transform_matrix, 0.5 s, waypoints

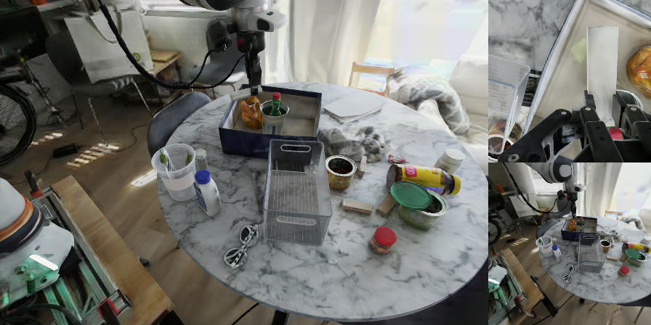R 645 -114 229, 2 -1 -100, 61 79 0, 22. Camera 154 -572 571, 50 53 -69, 69 -72 -5
matrix: -0.792 0.610 0.015 0.645 0.610 0.792 -0.011 -0.114 -0.019 0.000 -1.000 0.229; gripper: 0.022

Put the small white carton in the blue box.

matrix: -0.898 0.436 0.055 0.655 0.433 0.899 -0.063 -0.093 -0.077 -0.032 -0.997 0.221; gripper: 0.000
